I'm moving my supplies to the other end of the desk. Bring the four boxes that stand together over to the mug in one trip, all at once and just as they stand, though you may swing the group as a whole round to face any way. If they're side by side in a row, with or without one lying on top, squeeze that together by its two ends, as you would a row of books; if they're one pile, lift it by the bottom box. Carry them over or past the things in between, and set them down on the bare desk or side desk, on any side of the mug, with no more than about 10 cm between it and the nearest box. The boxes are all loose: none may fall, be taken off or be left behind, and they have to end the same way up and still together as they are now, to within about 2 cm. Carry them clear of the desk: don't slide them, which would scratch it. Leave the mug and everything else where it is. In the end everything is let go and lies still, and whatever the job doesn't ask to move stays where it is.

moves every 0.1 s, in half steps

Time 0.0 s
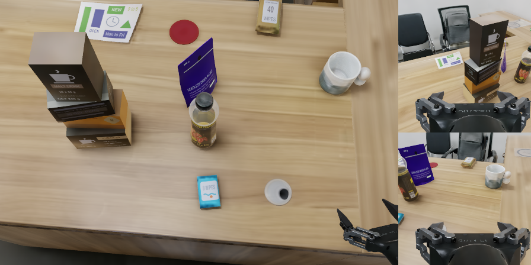C568 R586711295480559579598504522102e573668150 L393669311538557573588500453102e383639170

R488502505500498498486 L502504502
R479506510502494496486 L504510506500502498500
R469504513504492496490e530484498 L507512507502504498500e488460501
R471504512502494496500e536482497 L503512508e486448499
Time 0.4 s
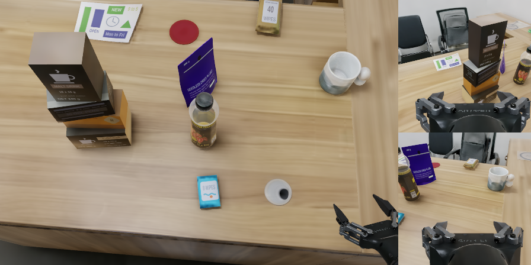C568 R582711297479558579597501524089e576668150 L394671313540556573588500452102e382636170

R467508509500492496500 L500516504500504500500
R467506511502492496500 L504514506
R469506513502492496500 L502514506500504498500
R469504515502492496500e529494506 L502512506e489470507
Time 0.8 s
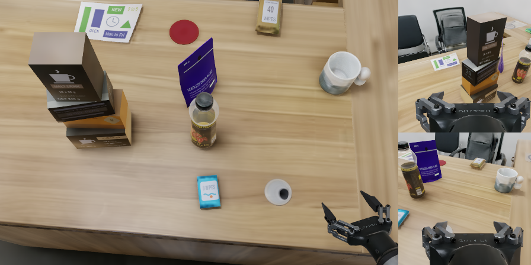C568 R577713299478558578596498529089e579667151 L394673314542555572586500450102e380632171

R481502510502496496500e526490504 L500508504e490468505
R478502506502494496485 L502512502500502500500
R473506508502494496485 L502510506502504498500
R469506513504492496489 L503514508
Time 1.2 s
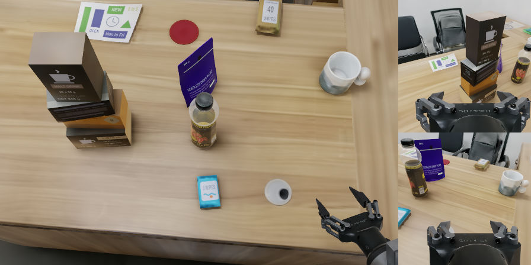C568 R573714301477558578594494532076e584666152 L395675315544555571585499448102e379629172

R467504513504492496500e527498512 L503514508500504500500
R471504512502494496500e531498514 L505514508
R469506511502492496500 L503512508502504498500
R469504513502492494500 L503512508
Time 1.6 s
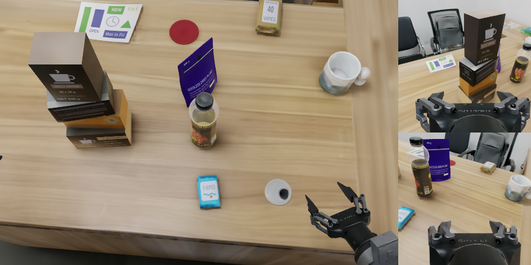C568 R567715303475558578593490537075e588667154 L396677316546554571584499446102e377629175

R469504513502492494500 L501514508500504500500
R479502508502494498500 L502510504
R479502508502494498483 L502510504502502500500
R477506510502494496483 L502512506502504498500
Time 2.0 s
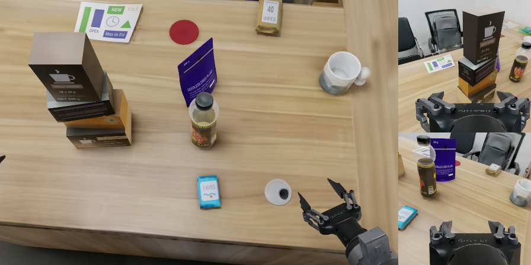C568 R563715305474557578591487540066e591668157 L397679318548553570583499444102e376630176

R471506512504494494488e528502520 L503514508
R471506512504492494500e530502520 L501514508500504500500
R469508511502490494500 L503514508
R471506512502492496500 L503514508502504500500
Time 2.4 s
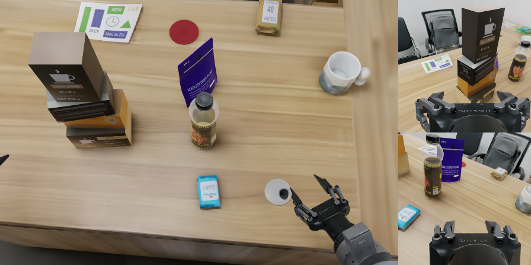C568 R557716307472557577588482545059e595669161 L397682319550553569581499442102e374630179

R471506510502494496500 L503514508502504500500
R471508510502494494500 L503516508502504498500
R481506508502494496500 L502510506
R481504508502494496483e520504518 L500512504500504500500
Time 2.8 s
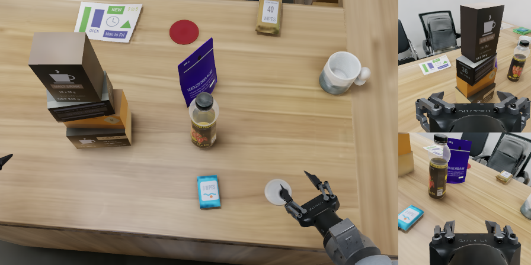C568 R553717309471557577585479547057e597672164 L398684321552551568580499440102e373631181

R477506510504494494483 L502512506
R471506510504492494487 L503516508500504500500
R471508510502492496500 L503516508500506500500
R473508512502492494500 L501516508
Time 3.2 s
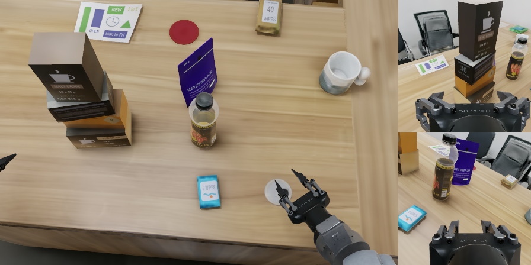C568 R548718311470556577582474551043e600674168 L399687322554551566578499437102e371631184

R471506512504492494500 L501516508502504500500
R471506512504492494500 L503516508502504500500
R475506510502492496500 L503514508500504500500
R475506510502492494482 L503514508500506500500
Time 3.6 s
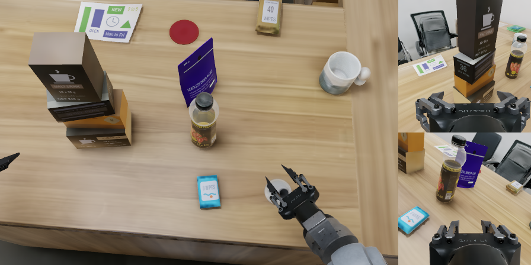C568 R542719314468556576578470555040e601677173 L399690324557551565576499435102e369631187

R473508510504492494482 L503516508
R469506511504492494487 L501518508500504500500
R473508510504492494500 L501516508502506500500
R471506512504492494500 L501516508502506502500
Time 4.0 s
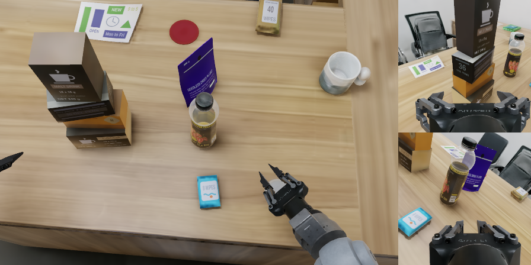C568 R537720316467556576573465558025e602680178 L400693325559550563573500432102e367631191

R473508510504492494500 L501518508500504502500
R471506510504492494500 L503516510500504500500
R477506508502494494500e485522515 L501514508500504500500
R477506510502494494483e481524516 L500514506500504500500
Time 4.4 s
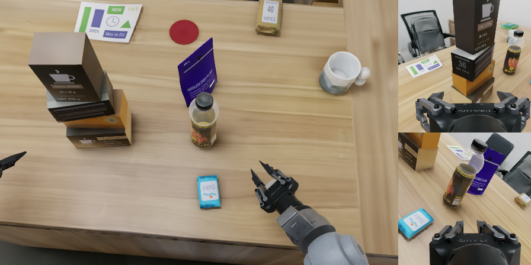C568 R532721318466556576568459561021e602683183 L400696327561550561571500429102e365631195

R473506510502494496483 L503514508500506500500
R471506510504492494488 L503516508500506502500
R469506511504492494500 L501516510502506502500
R469508511504492494500e480524520 L501518508
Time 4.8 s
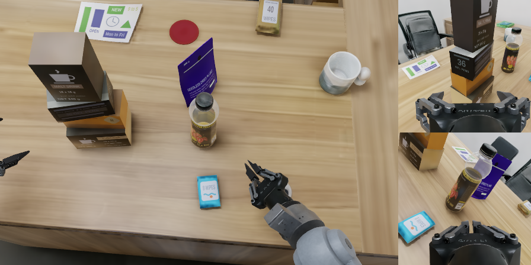C568 R526722321465555575562454563008e600687187 L401699329563550559568502427102e363630199

R469508511502492494500e473526516 L501518508500506500500
R469506511502492496500 L501518508500506502500
R479502510502496496500 L501512508
R479506508502494496492 L500514506500504500500
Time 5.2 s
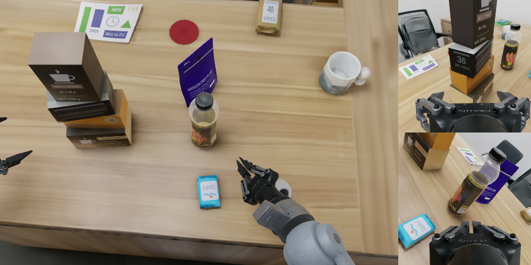C568 R522723322464556575559451565005e597690190 L402702330565550557566502425102e362630203

R471506508504492494492e471520508 L503514508500506500500
R471508510504492494500e462524507 L501516508500506502500
R467506511502494496500 L501516508500506502500
R471506512504494494500 L501518508500506502500
